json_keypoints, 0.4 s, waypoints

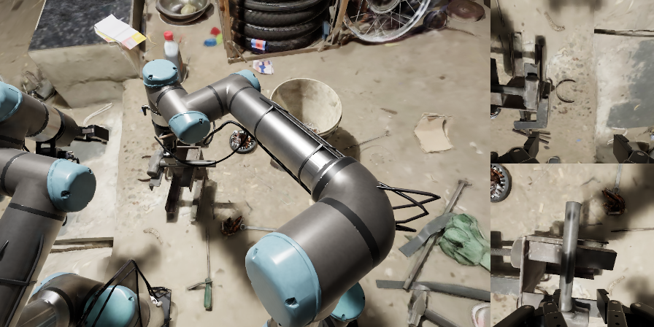R 410 149 281, 1 14 -99, -100 0 -1, 47. L 376 337 411, 44 1 -90, 0 100 1, 88. Camera -120 -47 1004, 56 -2 -83, -7 -100 -2
{"right": {"points": [409.8, 132.8, 400.4, 443.9, 149.0, 281.7, 377.0, 149.1, 281.3]}, "left": {"points": [322.9, 336.2, 518.8, 376.3, 390.6, 411.6, 375.9, 283.0, 410.8]}}

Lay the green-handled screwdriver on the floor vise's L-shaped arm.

{"right": {"points": [386.0, 105.5, 428.0, 417.2, 125.2, 309.1, 351.5, 116.8, 309.0]}}
